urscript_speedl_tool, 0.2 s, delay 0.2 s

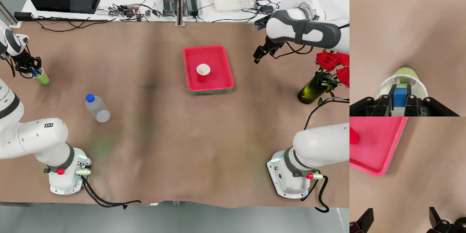R 414 772 674, 0 100 0, 86 0 51, 88. L -790 951 736, -1 100 -1, 84 1 54, 19. Camera 1034, -1 90 43, 100 1 0

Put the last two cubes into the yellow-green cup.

speedl(in_tool([0.000, 0.000, 0.000, 0.00, 0.00, 0.00]), a=5) # right
rq_move(0) # right
speedl(in_tool([0.000, -0.002, -0.002, 0.00, 0.00, 0.00]), a=5) # left
rq_move(254) # left
